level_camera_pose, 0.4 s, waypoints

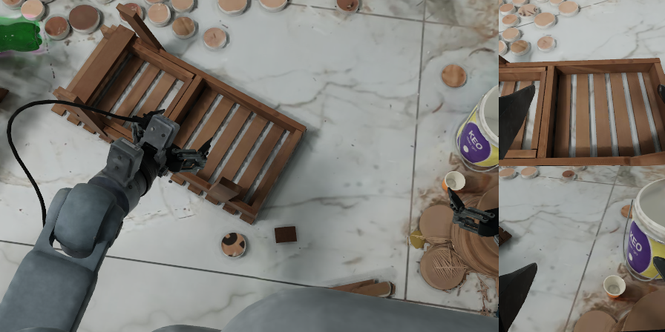R 398 958 252, -16 59 79, 98 2 19, 100. L -109 945 358, 40 59 70, 86 3 -51, 100. Camera 1179, 0 96 28, 100 0 0
R599739313484559579598502519100 L473736340540559570586503449100

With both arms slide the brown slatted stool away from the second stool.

R565742311462561570589503546086 L448735346559568543551509414087
